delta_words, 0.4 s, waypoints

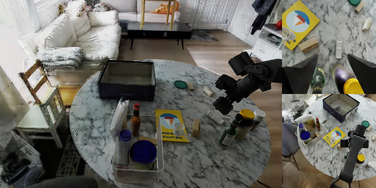R 365 448 515, -13 91 39, 75 -17 64, 64. Camera 608, 3 62 78, 100 -4 0

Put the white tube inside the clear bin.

R right 25 down 91 away 68 tipnear 5 cw 4 tipright 3 close 1
